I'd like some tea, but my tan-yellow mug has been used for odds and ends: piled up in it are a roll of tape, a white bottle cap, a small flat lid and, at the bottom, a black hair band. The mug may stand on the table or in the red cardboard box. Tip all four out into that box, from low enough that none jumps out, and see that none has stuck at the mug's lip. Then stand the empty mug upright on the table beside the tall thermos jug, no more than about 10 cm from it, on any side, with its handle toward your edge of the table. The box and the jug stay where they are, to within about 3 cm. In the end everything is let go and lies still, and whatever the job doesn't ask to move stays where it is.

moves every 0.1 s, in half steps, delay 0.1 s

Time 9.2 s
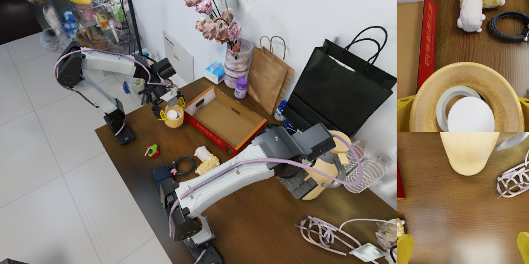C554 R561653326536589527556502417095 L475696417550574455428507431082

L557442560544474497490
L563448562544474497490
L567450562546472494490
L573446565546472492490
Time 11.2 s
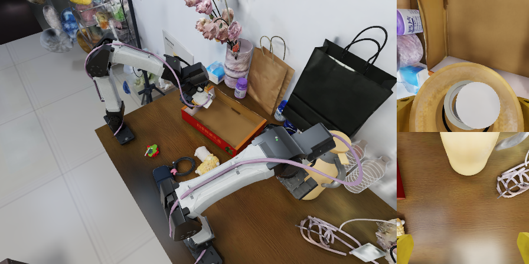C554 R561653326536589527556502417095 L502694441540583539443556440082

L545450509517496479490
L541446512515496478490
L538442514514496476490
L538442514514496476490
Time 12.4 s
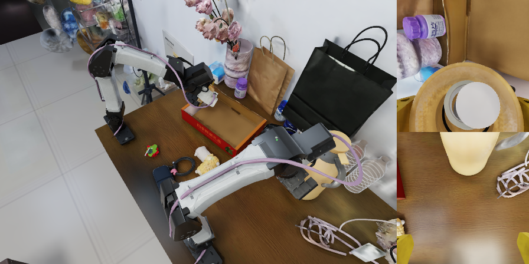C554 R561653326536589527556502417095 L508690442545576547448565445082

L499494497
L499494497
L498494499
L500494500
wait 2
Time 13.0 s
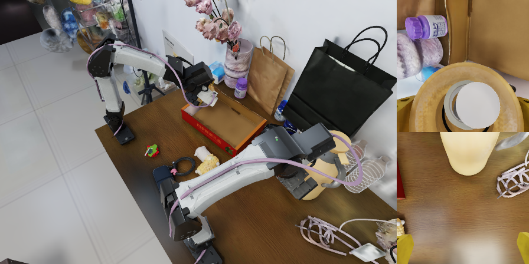C554 R561653326536589527556502417095 L508689442546575547449566445082

hold
L498504499
L498504499
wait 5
L504506504512500504490
L513506509524500505490
L523514507539502511490
L533524505548504515490
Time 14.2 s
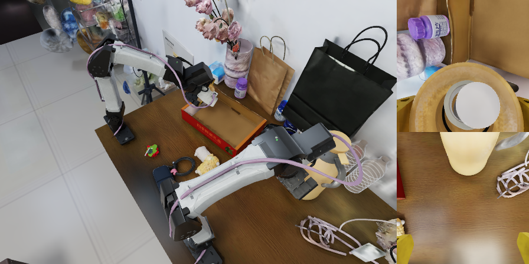C554 R561653326536589527556502417095 L509688442546573550447568449082

L538538503553508520490
L538544505554508522490
L534538517553506524490
L530536524554504527490
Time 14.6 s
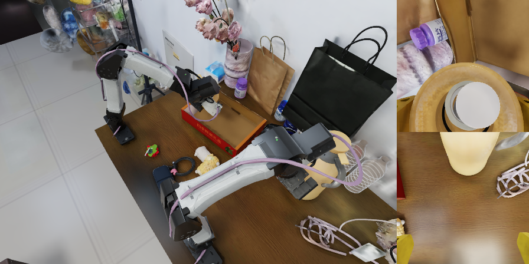C554 R561653326536589527556502417095 L514694440543566561437571468082

L527526531554502527490
L522520531556502528490
L518512531555502529490
L514508529556500530490
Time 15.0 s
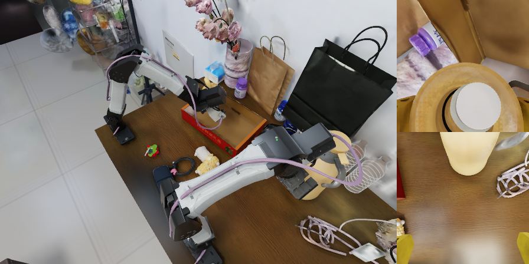C554 R561653326536589527556502417095 L518699443538557573427567486082

L513502527556498530490
L510500525556498530490
L506496519557496533490
L502494514556494535490
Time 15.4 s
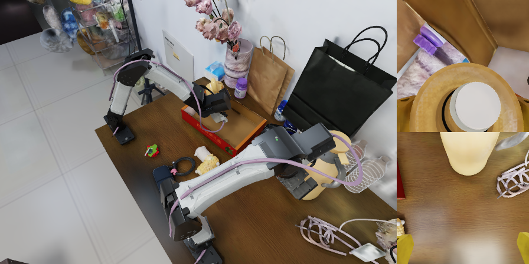C554 R561653326536589527556502417095 L522699446534544583419558502082

L500490509555494534490
L498490504553492533490
L495494502545492527490
L496498498538492523490
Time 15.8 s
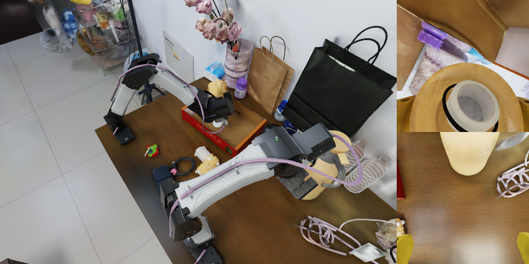C554 R561653326536589527556502417095 L524697446530531590412545514082

L491504500528494516490
L490506502521492511490
L487510503516492508490
L487514505515492510490
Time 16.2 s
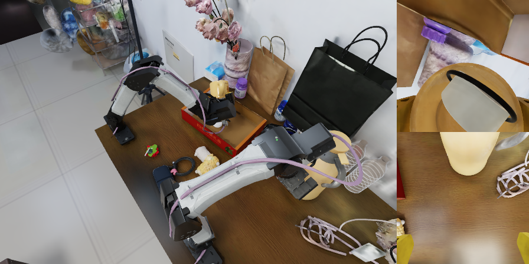C554 R561653326536589527556502417095 L525695445529524593410540518082

L487516505513494509490
L487518505513494509490
L487516503512494508490
L487514503508496506490
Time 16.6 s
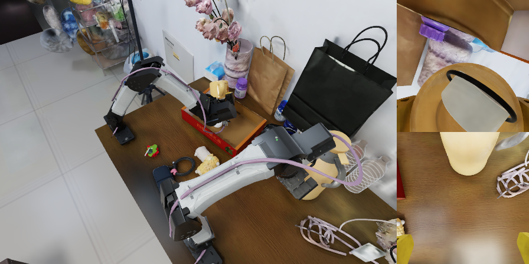C554 R561653326536589527556502417095 L524696446527522594409538518082

L490508502504498504490
L493502501
L495502502
L497502501
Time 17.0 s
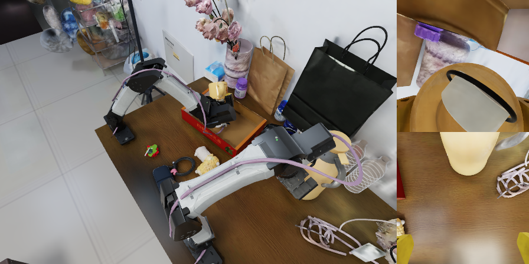C554 R561653326536589527556502417095 L523697446526519595408536518082

hold
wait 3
L496498500506498510490
L493498501513498522490
L491496500521496530490
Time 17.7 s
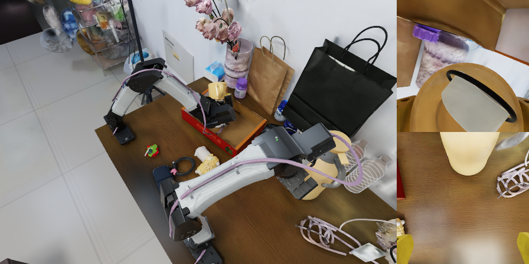C554 R561653326536589527556502417095 L523697446525519595407533518082

L492498498524496537490
L496498496524494537490
L500494496523496534490
L503492495522496529490
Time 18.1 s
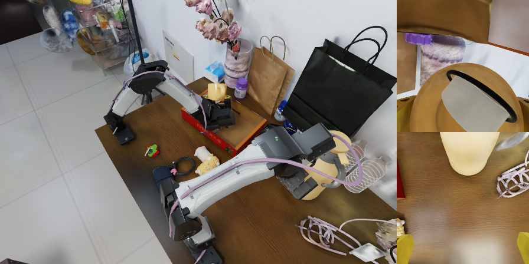C554 R561653326536589527556502417095 L521698446521513597403517519082

L500494496519496525490
L502496496513496518490
L503494499512498512490
L500488500510498507490
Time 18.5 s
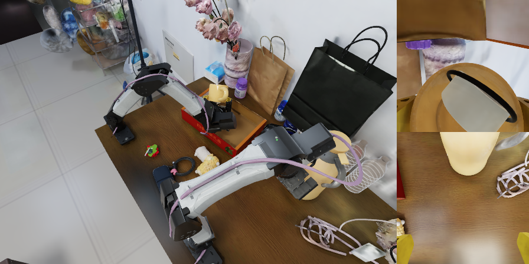C554 R561653326536589527556502417095 L522699445520510598402505519082

L499486502510498503490
L497488501509496500490
L496488500509496500490
L496486500507496499490
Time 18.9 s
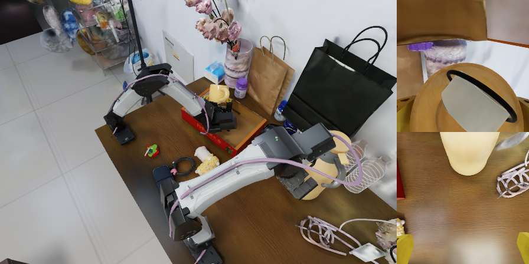C554 R561653326536589527556502417095 L522699445520510598402503520082

L497486501507496499490
L500486500508496497490
L499488502508496497490
L495492502507498499490
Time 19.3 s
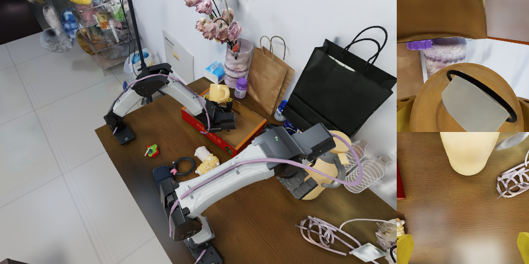C554 R561653326536589527556502417095 L522698445519510598402502519082

L495492502507498499490
L495490502507498499490
L495490502507498499490
L492490503508498502490
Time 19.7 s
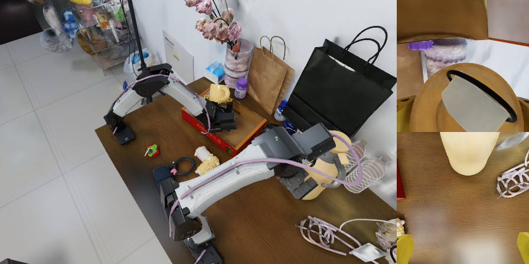C554 R561653326536589527556502417095 L523699445519510598402503519082

L493488501509498500490
L495484502507496499490
L496480503506496496490
L496480503506496496490
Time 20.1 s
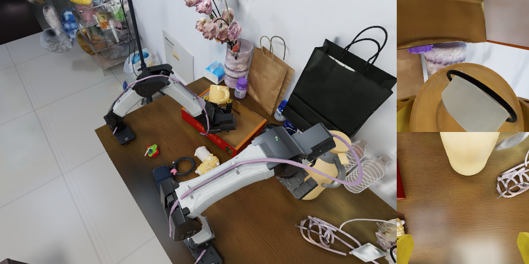C554 R561653326536589527556502417095 L522700445520509598402501520082

L497480501506496496490
L499480502507498495490
L499484502507498495490
L497486501506498496490
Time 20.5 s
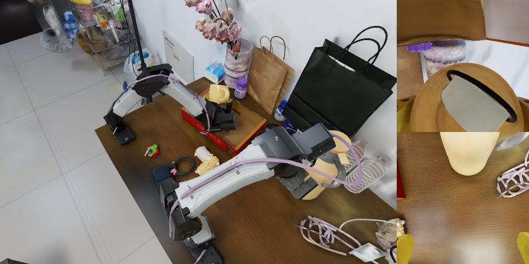C554 R561653326536589527556502417095 L522699445519509598402502519082

L495488502507498499490
L492490503506498501490
L492488503506496501490
L494486504507496499490
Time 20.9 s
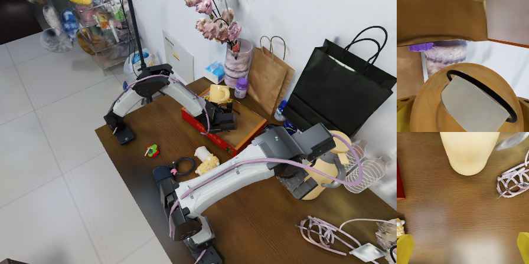C554 R561653326536589527556502417095 L522699445520509598402502519082

L495484502507496499490
L499482502506498496490
L500482500507498495490
L502482501505498494490
